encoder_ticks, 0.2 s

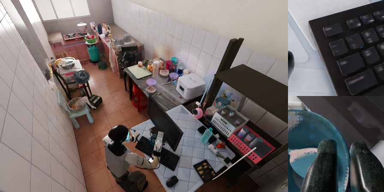R joints -44 -41 -6 -12 50 86 7, 346 -157 142, 62 34 -71, 40 -91 -8, 9. L joints -17 6 -13 -39 -43 77 33, 272 10 73, 70 -37 -61, -34 -93 17, 81. Camera -290 -469 1364, 58 44 -68, 61 -79 0
1543,1586,1980,1913,2619,3022,2124,9,1855,2118,1902,1607,1558,2926,2429,81

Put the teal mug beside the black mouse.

1703,1472,1867,1852,2681,2983,2176,0,1855,2118,1902,1607,1558,2926,2429,83
